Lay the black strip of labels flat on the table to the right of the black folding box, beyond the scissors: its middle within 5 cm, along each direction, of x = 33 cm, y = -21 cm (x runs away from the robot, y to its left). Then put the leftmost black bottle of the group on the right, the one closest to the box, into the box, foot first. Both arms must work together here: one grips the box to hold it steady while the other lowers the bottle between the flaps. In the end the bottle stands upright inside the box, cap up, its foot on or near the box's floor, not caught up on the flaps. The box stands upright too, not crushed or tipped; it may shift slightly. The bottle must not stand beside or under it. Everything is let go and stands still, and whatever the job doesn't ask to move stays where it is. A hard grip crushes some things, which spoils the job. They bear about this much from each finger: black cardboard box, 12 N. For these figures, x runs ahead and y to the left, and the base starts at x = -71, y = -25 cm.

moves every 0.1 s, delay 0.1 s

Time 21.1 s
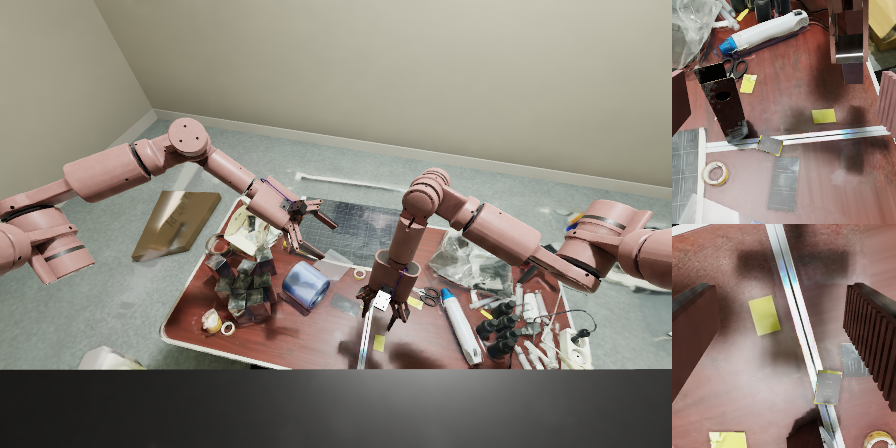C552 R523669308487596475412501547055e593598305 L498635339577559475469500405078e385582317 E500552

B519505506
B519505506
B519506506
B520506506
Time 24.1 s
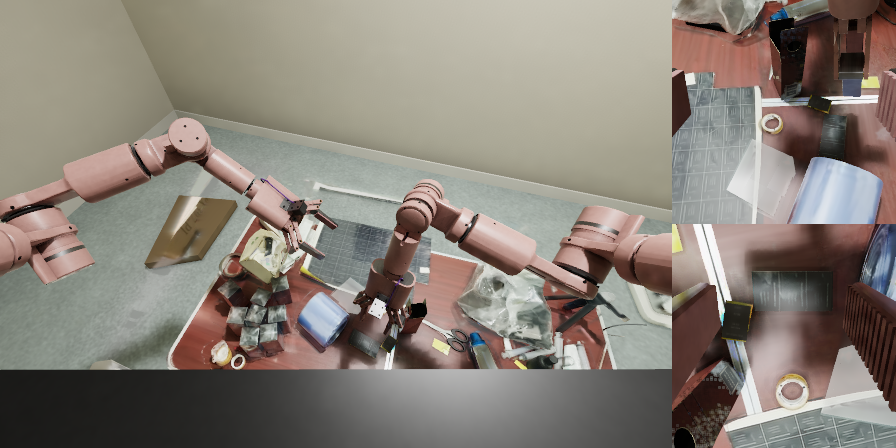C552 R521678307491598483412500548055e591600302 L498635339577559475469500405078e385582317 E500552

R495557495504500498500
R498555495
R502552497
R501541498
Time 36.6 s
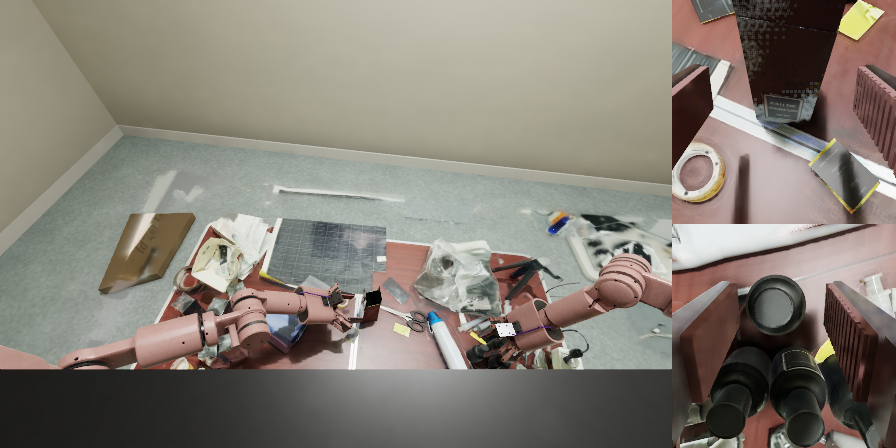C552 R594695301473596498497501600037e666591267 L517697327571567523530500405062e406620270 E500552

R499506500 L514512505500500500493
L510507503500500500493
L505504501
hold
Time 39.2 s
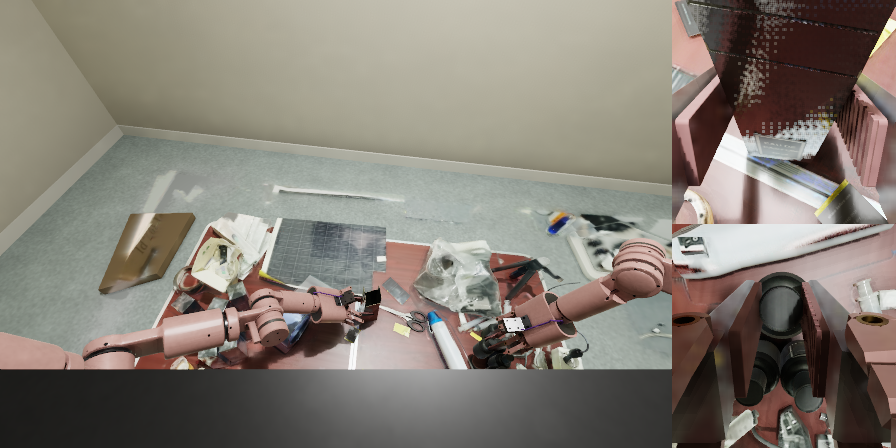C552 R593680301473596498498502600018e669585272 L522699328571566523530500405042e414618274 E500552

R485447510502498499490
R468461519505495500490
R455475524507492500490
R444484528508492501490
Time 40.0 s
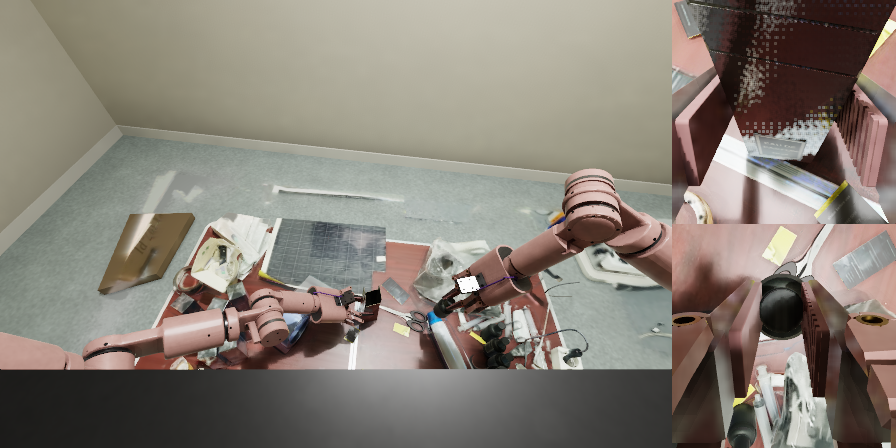C552 R561657317474596508481487597018e642597296 L522699329571566523530500405042e414618274 E500552

R446493524506493500490
R455494519505495501490
R465496515504496500490
R476497510502497500490
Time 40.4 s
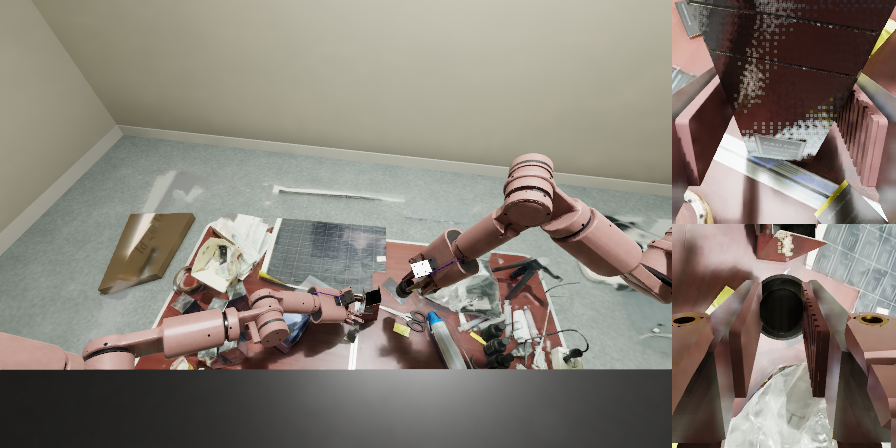C552 R540655326473595513473479594018e622600303 L522699329571566523530500405042e414618274 E500552

R485498506501498501490
R494500503
hold
hold
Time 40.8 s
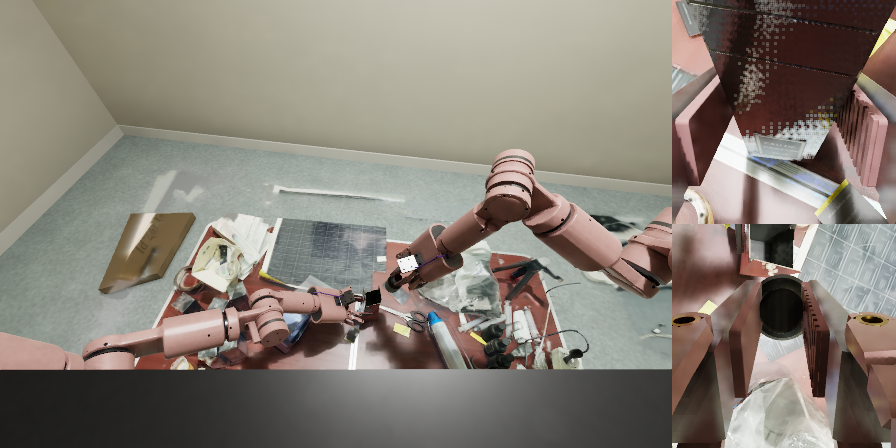C552 R535654328472595514470478593018e616599305 L522699329571566523530500405042e414618274 E500552

hold
R495500499
R491500498
R483501496
R476502495
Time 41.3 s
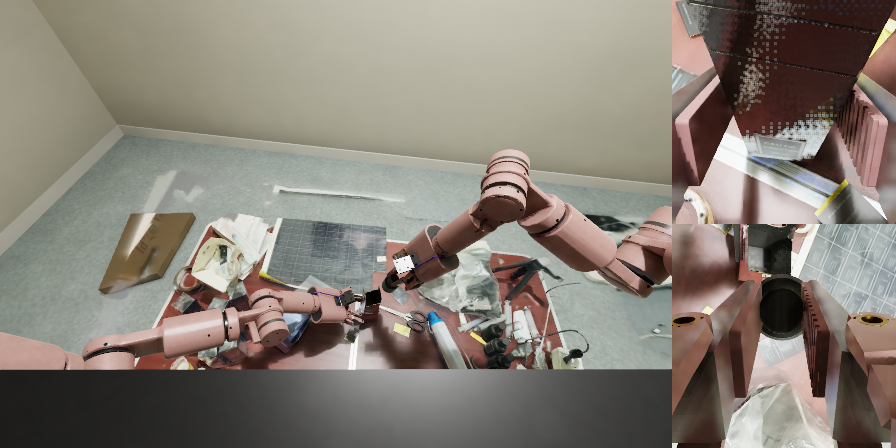C552 R531655327472595514470478593018e612600305 L522699329571566523530500405042e414618274 E500552

R474503495500501500490
R474504495
R486511497
R497518498
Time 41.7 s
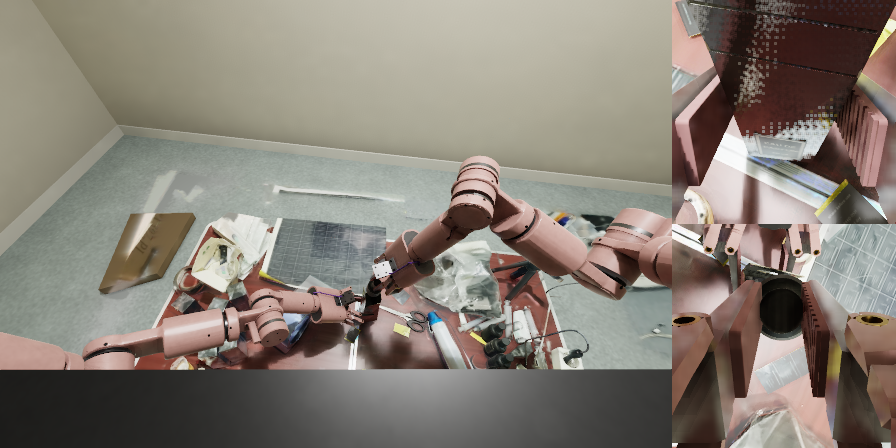C552 R522656326472595514471477593018e604601304 L522699329571566523530500405042e414618274 E500552

R501516499
R501512500
R501509500
R500506500
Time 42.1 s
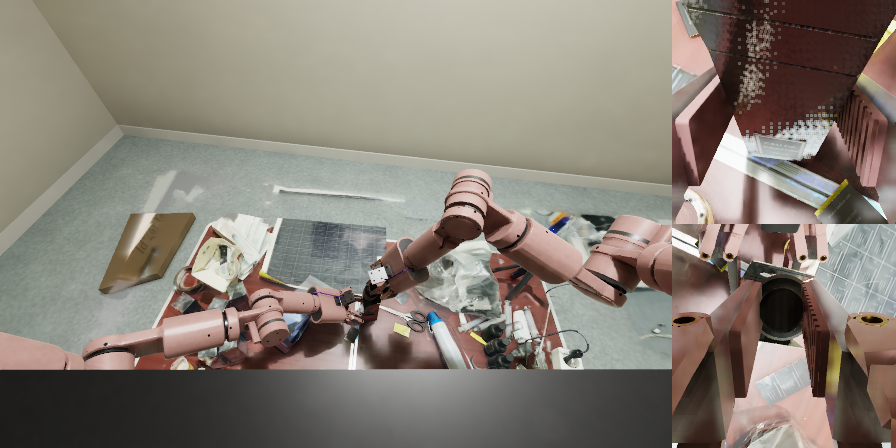C552 R521662326472595514471477593018e605603302 L522699329571566523530500405042e414618274 E500552

R500505500
R501505500
R501505498
R501504495
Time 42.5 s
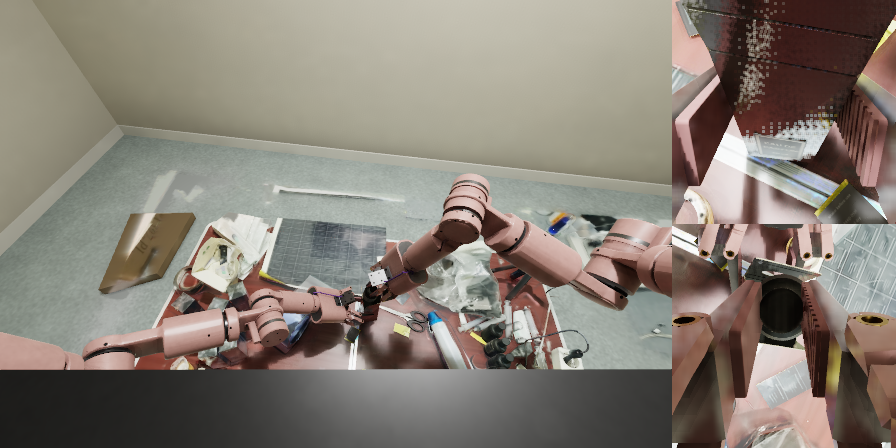C552 R521664325472595514471477593018e605603301 L522699329571566523530500405042e414618274 E500552

R501504494
R501505495
R501505498
R500505501499500500490
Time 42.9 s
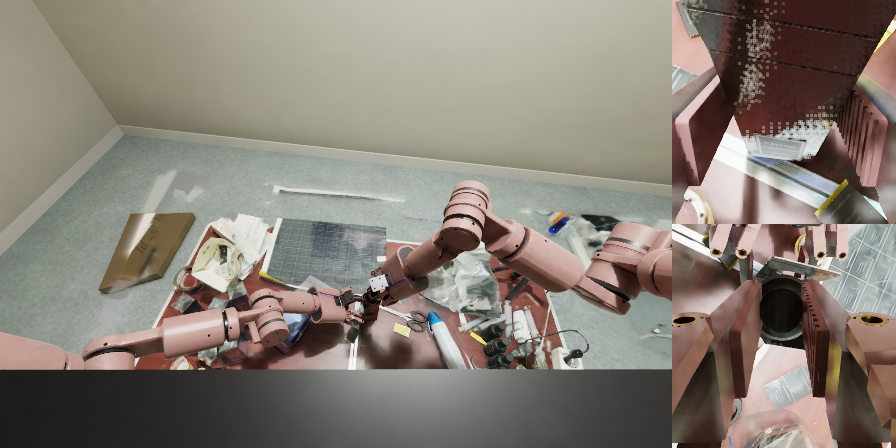C552 R522666323472595514471477593018e606604300 L522699329571566523530500405042e414618274 E500552

R500504504
R500504507499500500490
R500504507498500499490
R500503507
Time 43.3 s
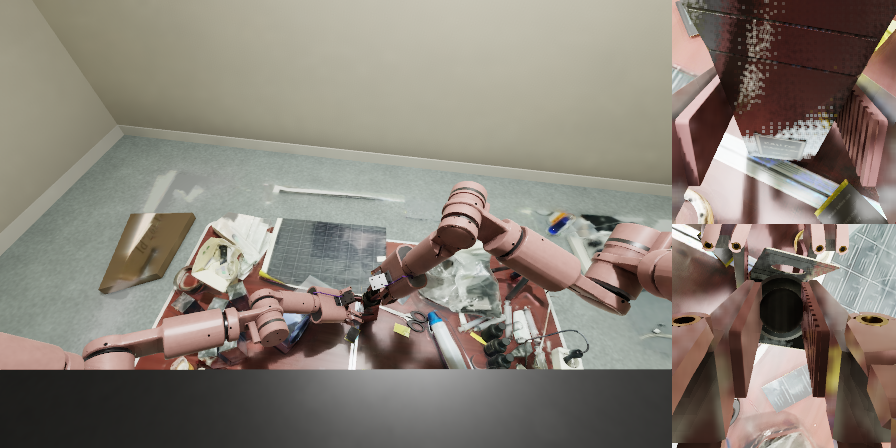C552 R522668326473595513471479593018e606604300 L522699329571566523530500405042e414618274 E500552

R500502504
R500502500499500500490
R500503497
R500503496
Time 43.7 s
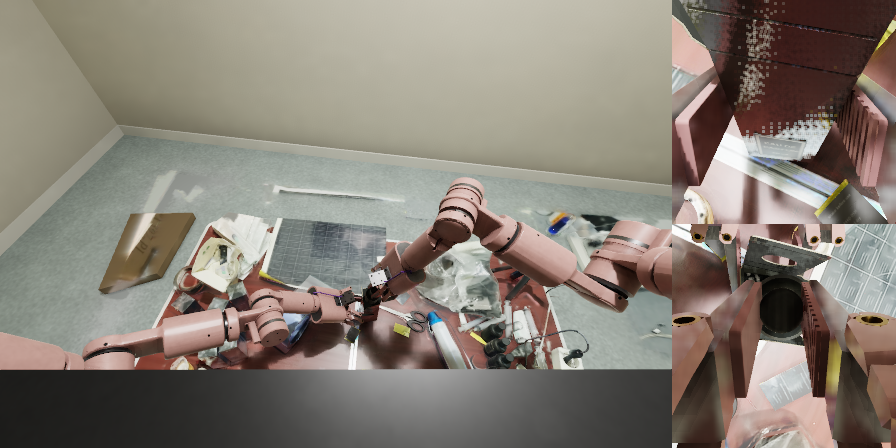C552 R523669327474596512471481594018e605604300 L522699329571566523530500405042e414618274 E500552

R500504496
R500505496
R500505497499500500490
R500505499498501500490
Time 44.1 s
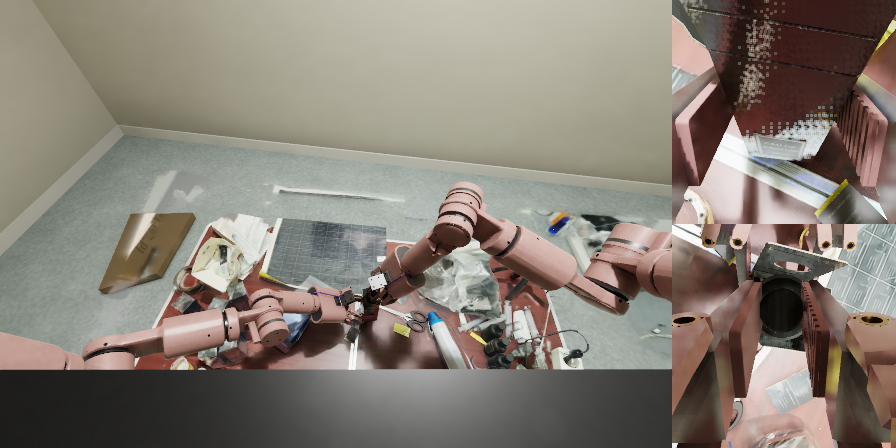C552 R522671325473596511471481594018e605604300 L522699329571566523530500405042e414618274 E500552

R500504502496501500490
R500504505494500500490
R500505508492500499490
R499505508491500499490
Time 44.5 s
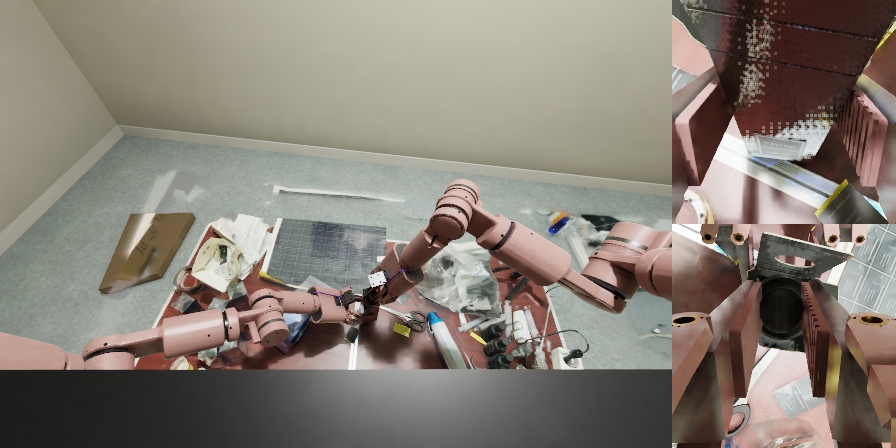C552 R523673327475597502471490595017e603603301 L522699328571566523530500405042e414618274 E500552

R499505507492500500490
R500507506493500499490
R500510504495501499490
R499512502
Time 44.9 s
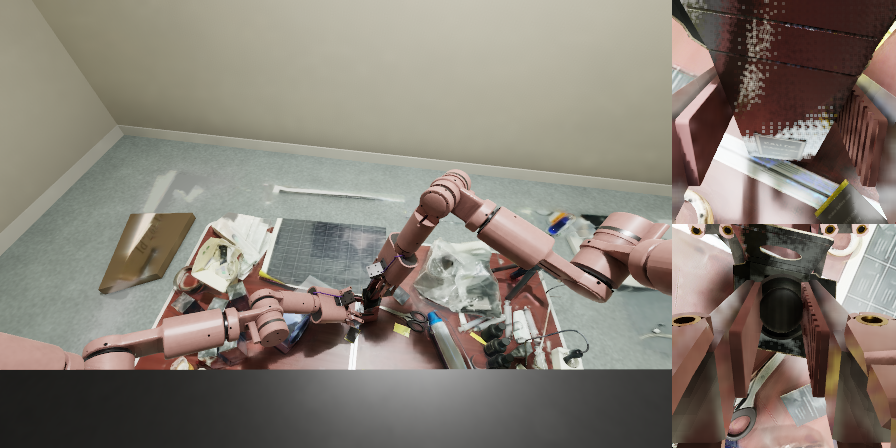C552 R522676329476597493471500596017e599601303 L522699329571566523530500405042e414618274 E500552

R500514501
R500514500
R500515499
R500514499
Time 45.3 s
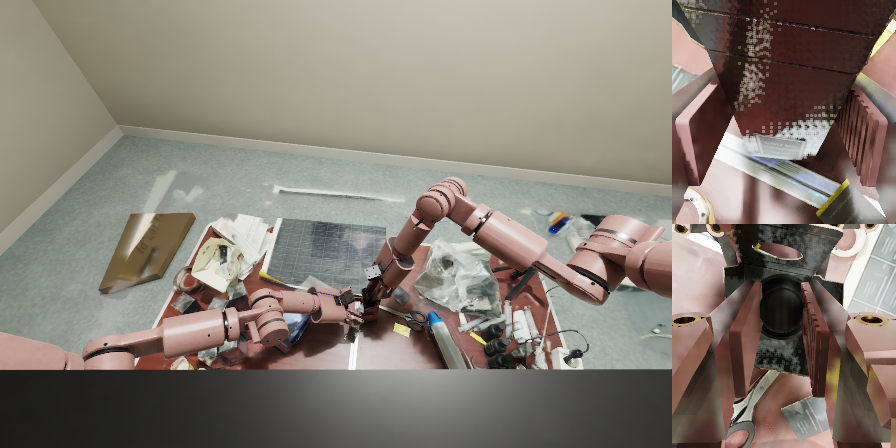C552 R522681329475596492472501596017e598602302 L522699329571566523530500405042e414618274 E500552

R500510499
R500508500
R500507500
R500506500
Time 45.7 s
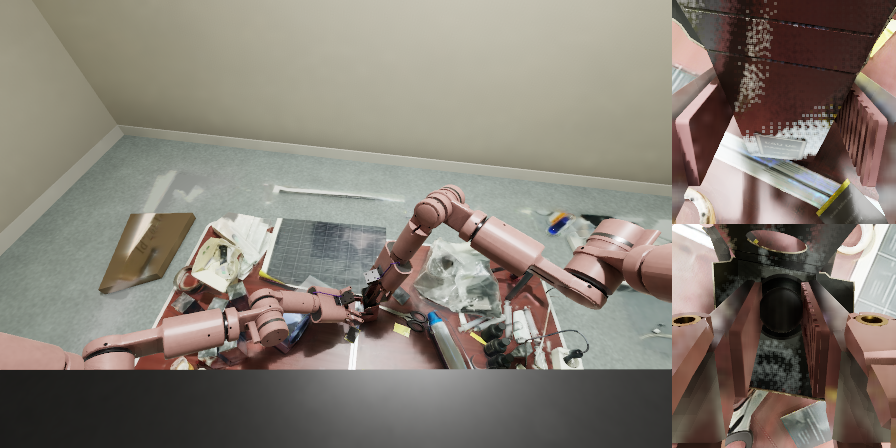C552 R522686329475596492472501596017e597603301 L522699329571566523530500405042e414618274 E500552

R500504500
R500503500
hold
hold
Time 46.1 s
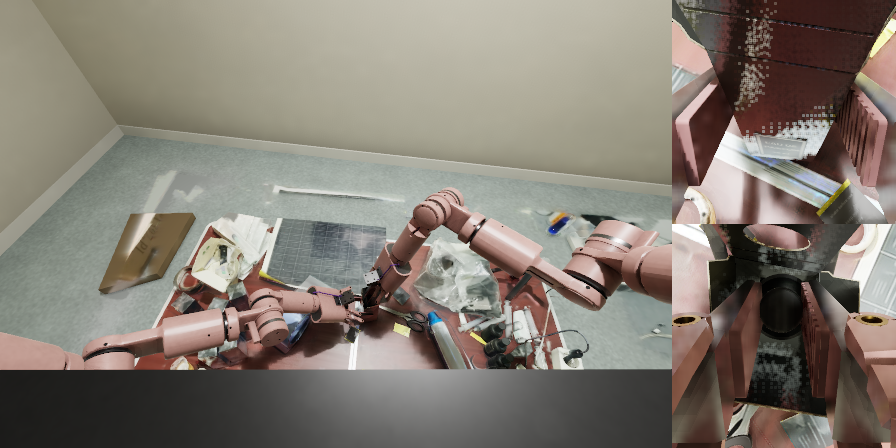C552 R522687329475596492472501596017e597603301 L522699329571566523530500405042e414618274 E500552

hold
hold
R500500500499500500514
R500500500499499500506
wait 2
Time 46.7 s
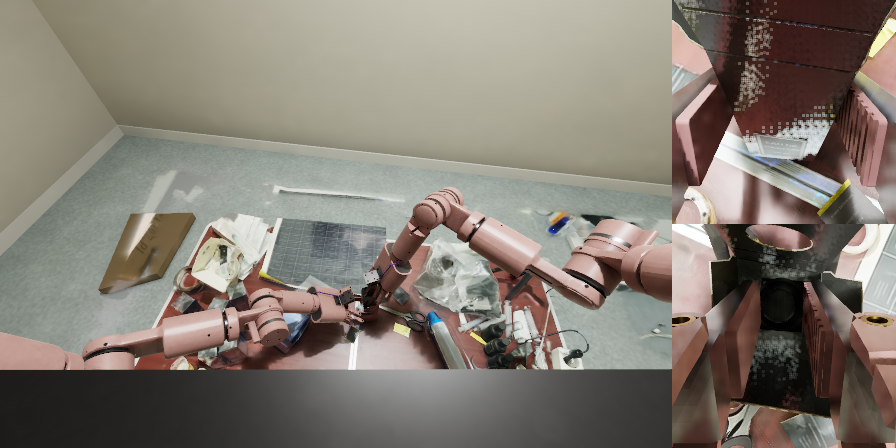C552 R522687329475596491471502596019e596602301 L522699329571566523530500405042e414618274 E500552

hold
hold
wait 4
R500498500501501500500
R500497499
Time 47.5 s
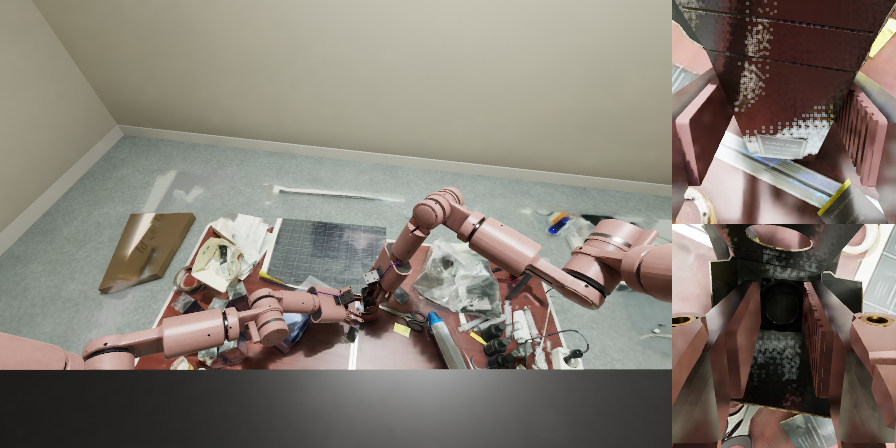C552 R521686329475596491471501596020e596603301 L522699329571566523530500405042e414618274 E500552

R499498499
hold
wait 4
R500495500
R500490500
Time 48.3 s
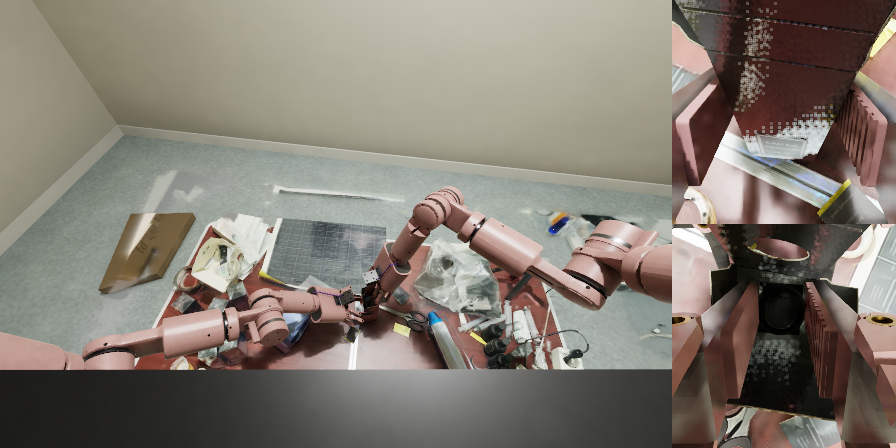C552 R521686329475596492472501596021e597603301 L522699329571566523530500405042e414618274 E500552

R500483501
R500476500
R502468501501500500506 L500500500500500500508
R503462502501500500506 L500500500500500500508
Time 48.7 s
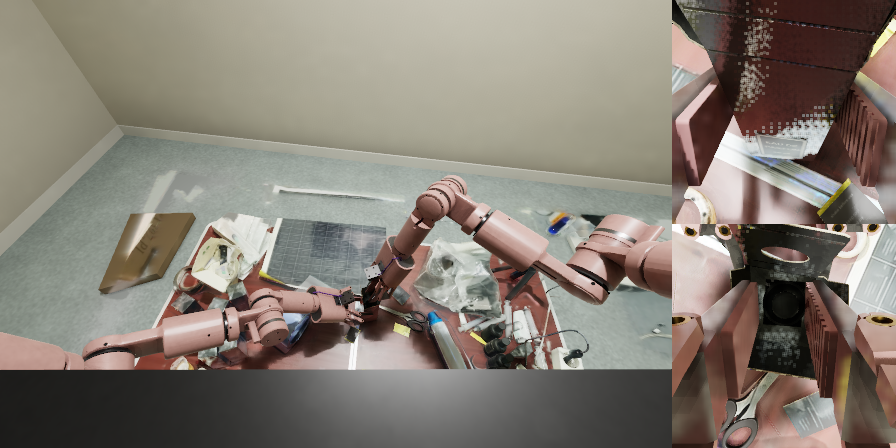C552 R522675329476597492472501596023e599600304 L522700329571567523530500405043e414618274 E500552

R511456505501500500513 L500501500500500500516
R519452507501500500510 L500501500500500500511
R535468512500500501518 L497497499500500500508
R548484515500500500513 L495494498
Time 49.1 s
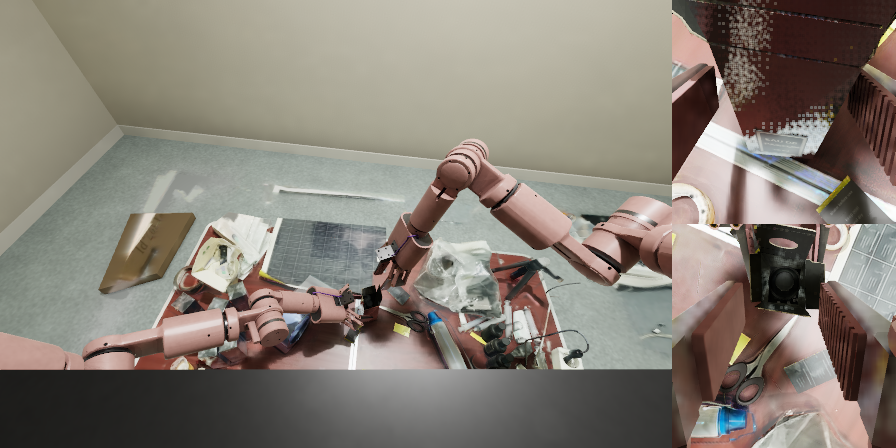C552 R530657332474596492471500596039e606596309 L522699328571566523530500405059e412619273 E500552

R543491514500501500515 L488490496500500500507
R536494511500500500509 L482485494500500500506
R525496507500500499508 L477479493500500500507
R514498504500501500505 L472477492
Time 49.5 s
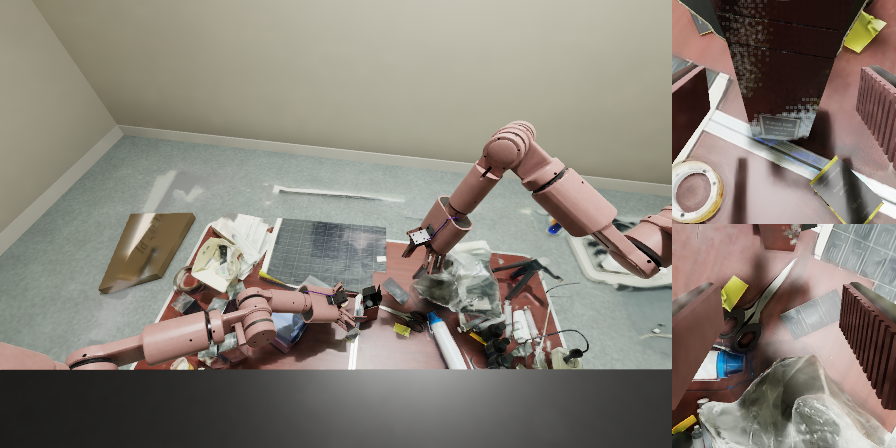C552 R545654337475597492472500596053e617594310 L516693327571566523530500405065e405621270 E500552

R506499502e503503497 L468473491500500500506
L467470490
L472477491500500500505
L478482493
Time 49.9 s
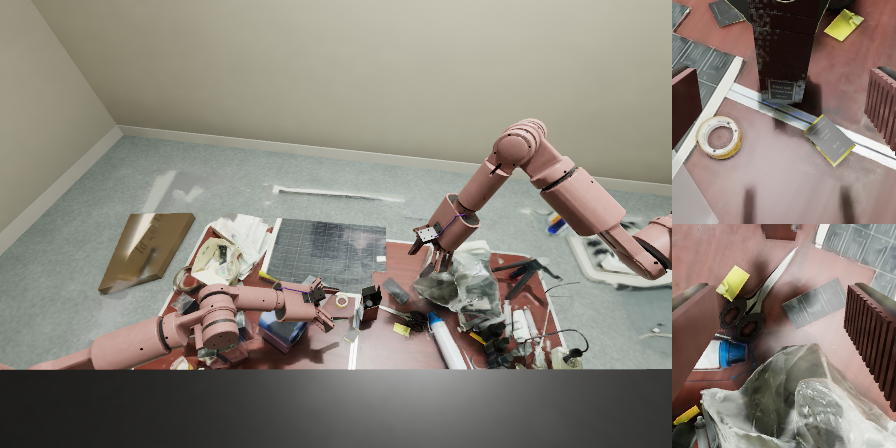C552 R548654337474596492472501596056e619594310 L502680322571566522530500405071e390622265 E500552

L485489495
L491494497
L496497499
hold
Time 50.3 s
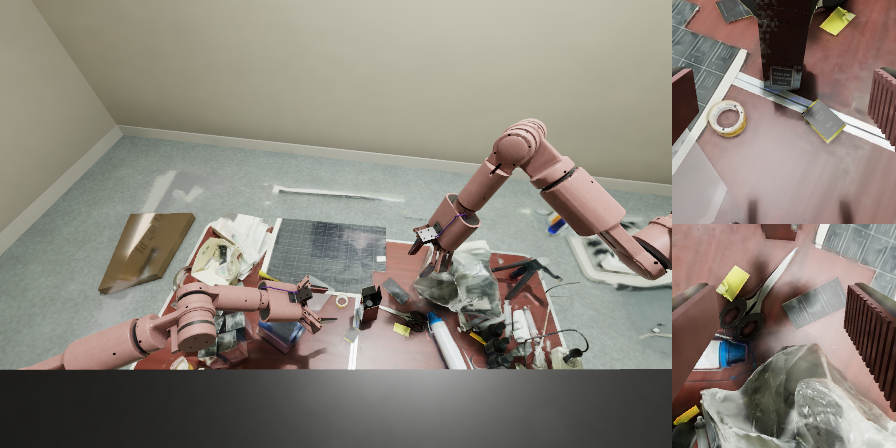C552 R548654337474596492472501596056e619594310 L497676321571566523530500405073e385622263 E500552

hold
hold
hold
hold
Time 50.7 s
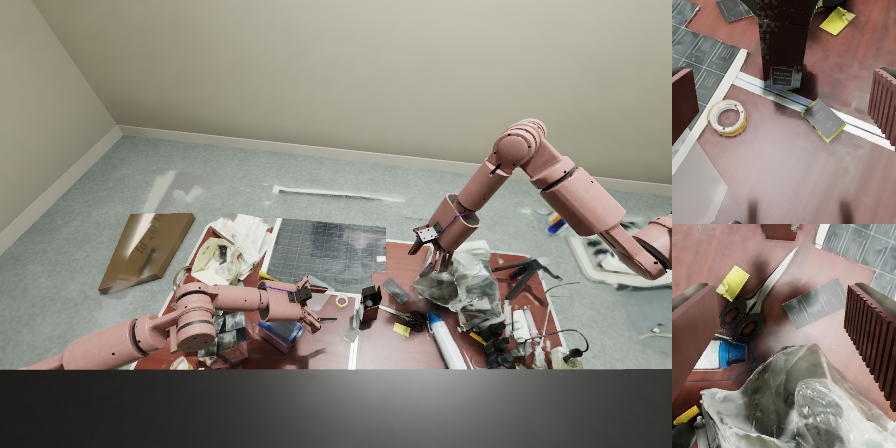C552 R548654337474596492472501596056e619594310 L497676321571567522530500405073e385622263 E500552

hold
hold
hold
hold
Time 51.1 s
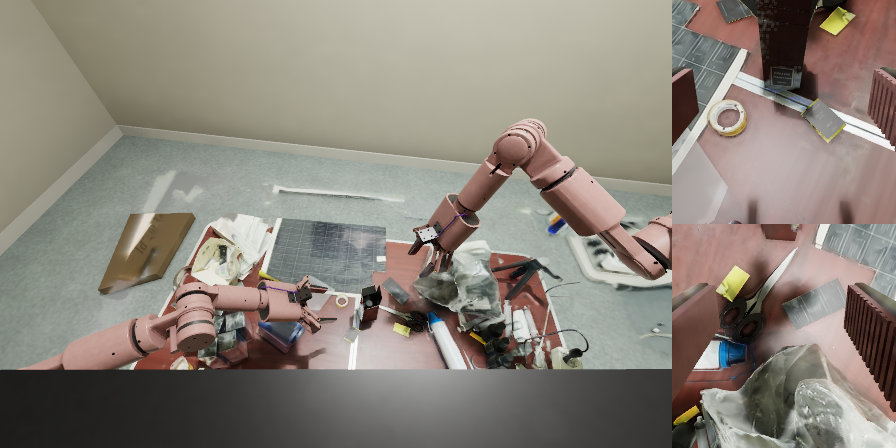C552 R548654337474596492472501596056e619594310 L497676321571567522530500405073e385622263 E500552

hold
hold
hold
hold
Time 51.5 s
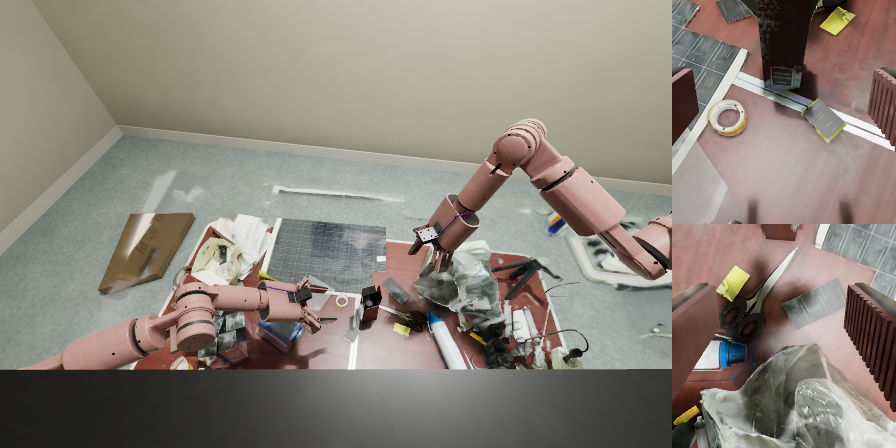C552 R548654337474596492472501596056e619594310 L497676321571567522530500405073e385622263 E500552

done
